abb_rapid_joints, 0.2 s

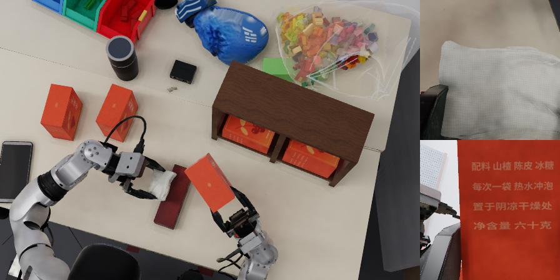R joints -11 -29 -6 -1 50 -27 57, 273 -133 215, 41 71 57, 75 -62 24, 49. L joints -54 48 -27 -5 -39 37 -66, 276 13 135, -2 -90 -44, -100 0 5, 55. Camera 42 -174 1392, 28 8 -96, 30 -95 0
T_ROB_R: MoveAbsJ [-10.6,-29.2,-5.8,-1.4,50.1,-26.9,57.0], vmax, fine, tool0;
T_ROB_R: g_MoveTo 49.3;
T_ROB_L: MoveAbsJ [-53.7,47.8,-27.4,-5.1,-38.7,37.4,-65.8], vmax, fine, tool0;
T_ROB_L: g_MoveTo 55.0;

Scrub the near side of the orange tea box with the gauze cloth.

T_ROB_R: MoveAbsJ [-9.7,-29.9,-7.3,-0.1,42.4,-29.9,53.5], vmax, fine, tool0;
T_ROB_R: g_MoveTo 6.6;
T_ROB_L: MoveAbsJ [-56.7,44.8,-35.7,-3.4,-31.1,38.3,-63.7], vmax, fine, tool0;
T_ROB_L: g_MoveTo 14.7;
